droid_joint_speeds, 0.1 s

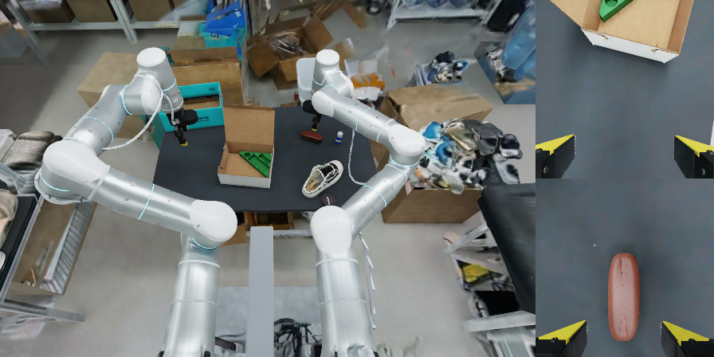R joints -12 50 1 91 -82 7 62, 936 -256 121, 1 0 -100, 94 -35 0, 62. L joints 127 86 8 96 54 14 -11, 739 392 270, 0 0 -100, -99 -12 0, 85. Camera -117 -18 1266, 53 2 -85, 0 -100 -2

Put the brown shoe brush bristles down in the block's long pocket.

[0.03, 0.01, -0.08, 0.02, -0.02, 0.04, 0.01, 0.28, 0.00, 0.00, 0.00, 0.00, 0.00, 0.00, 0.00, 0.00]
